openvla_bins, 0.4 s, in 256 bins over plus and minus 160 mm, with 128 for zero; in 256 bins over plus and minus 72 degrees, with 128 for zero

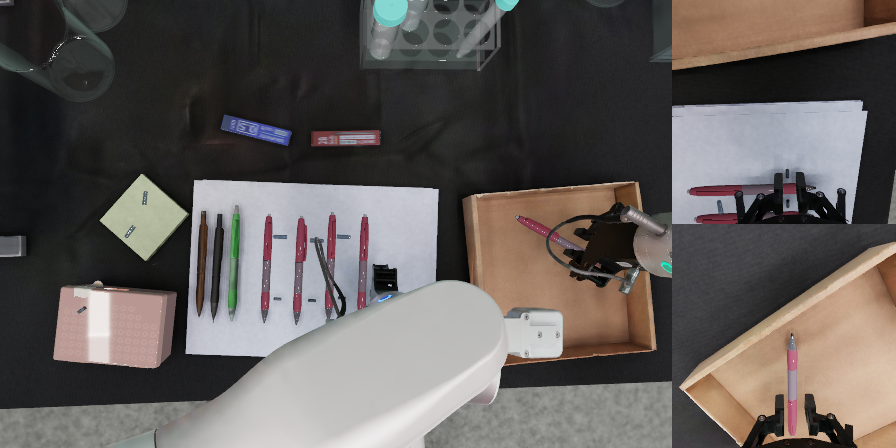R 289 25 554, -2 4 100, -48 87 -4, 20. L 50 94 562, -2 4 100, -4 100 -4, 12. Camera 594, 2 -4 -100

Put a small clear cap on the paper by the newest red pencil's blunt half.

128 128 128 128 128 128 73 72 104 115 127 130 172 47
